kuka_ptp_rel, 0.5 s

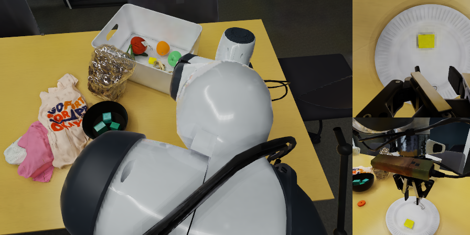R joints -15 -12 -17 -147 -4 136 -29, 365 -227 111, -1 0 -100, 0 100 0, 44. Camera -7 -8 820, 47 -9 -88, -19 -98 0

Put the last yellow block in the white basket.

PTP_REL {A1 0.14, A2 0.44, A3 -0.03, A4 0.30, A5 0.29, A6 -0.18, A7 -0.26}
GRIP(44.1)
